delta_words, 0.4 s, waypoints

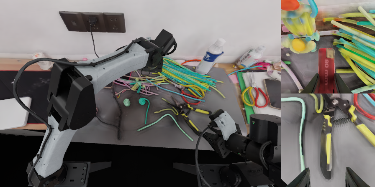R 248 485 89, -35 79 49, 81 0 58, 42. L 42 486 404, 2 84 54, 100 3 -9, 17. Camera 557, -1 89 46, 100 1 0

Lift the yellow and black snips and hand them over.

R right 0 tipaway 0 open 1 L right 3 up 14 near 4 tipaway 1 tipright 1 close 17
